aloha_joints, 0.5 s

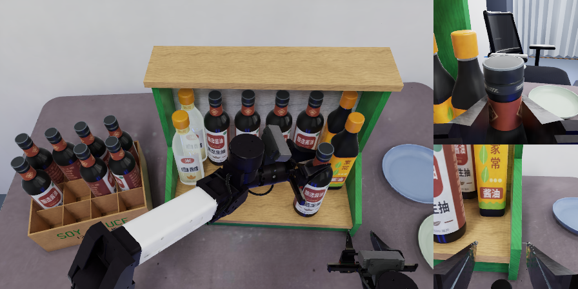R joints 16 34 6 14 16 3, 276 -271 136, 97 0 -26, 0 -100 0, 46. L joints -44 117 93 19 31 6, 383 -177 273, 26 -96 -9, -97 -26 -2, 28. Camera -21 3 871, 60 5 -80, 2 -100 -5
[-0.762, 2.045, 1.621, 0.323, 0.546, 0.096, 0.32, 0.271, 0.599, 0.108, 0.239, 0.277, 0.057, 0.53]

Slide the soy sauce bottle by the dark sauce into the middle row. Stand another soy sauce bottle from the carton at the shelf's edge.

[-0.745, 1.996, 1.541, 0.375, 0.568, 0.076, 0.54, 0.271, 0.599, 0.108, 0.239, 0.277, 0.057, 0.53]
